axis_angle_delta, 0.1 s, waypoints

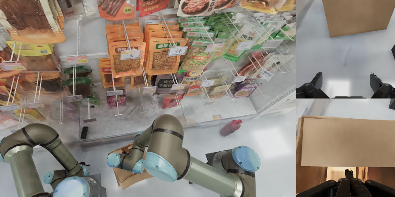R 170 119 261, 11 -32 -94, -95 -32 0, 0. L 177 432 56, 8 -66 -75, -100 -5 -7, 88. Camera -61 162 1539, 47 -17 -86, -19 -98 9

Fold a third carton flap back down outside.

right position: 0.1 -0.6 -1.4; rotation: -0.97 -0.26 0.00 3.8
left rotation: 0.88 -0.42 0.23 0.2
